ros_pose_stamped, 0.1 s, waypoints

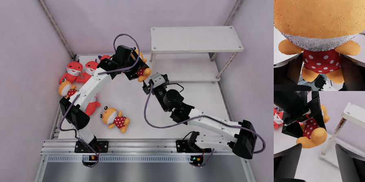R 282 -54 320, 90 42 10, 38 -88 27, 77. L 360 -6 281, 56 -50 -66, 24 -67 70, 78. Camera -170 -1 958, 50 3 -86, 0 -100 -3
right_pose: {position: {x: 0.2815, y: -0.0536, z: 0.3196}, orientation: {x: -0.630, y: -0.236, z: -0.738, w: 0.058}}
right_gripper: {position: 0.0772}
left_pose: {position: {x: 0.3601, y: -0.0060, z: 0.2807}, orientation: {x: 0.884, y: 0.224, z: 0.231, w: 0.340}}
left_gripper: {position: 0.0784}

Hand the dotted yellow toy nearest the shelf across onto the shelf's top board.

right_pose: {position: {x: 0.3101, y: -0.0410, z: 0.3144}, orientation: {x: -0.645, y: -0.209, z: -0.729, w: 0.092}}
right_gripper: {position: 0.0763}
left_pose: {position: {x: 0.3611, y: -0.0051, z: 0.2805}, orientation: {x: 0.883, y: 0.226, z: 0.234, w: 0.337}}
left_gripper: {position: 0.0382}
